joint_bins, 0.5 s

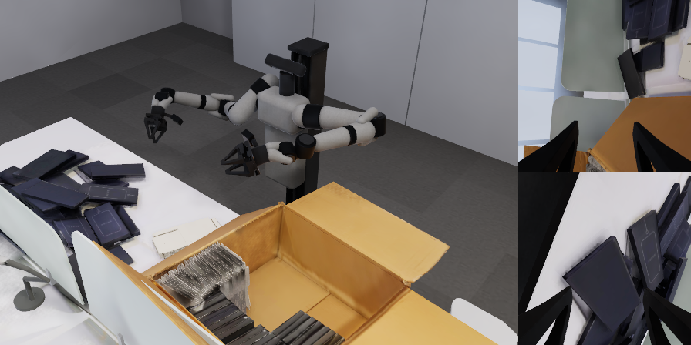R joints 39 58 74 -113 15 -52 -79, 383 -414 123, 63 40 -67, 57 35 74, 58. L joints -28 99 -3 -128 26 -14 -22, 552 193 339, 72 -62 -30, -39 0 -92, 44. Torso joints 438. Base. Camera 1511 1196 1263, -61 -55 -56, -67 74 0

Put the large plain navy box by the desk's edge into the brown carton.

128 128 128 128 128 128 128 171 128 128 128 128 128 128 128 126 128 147 122 127
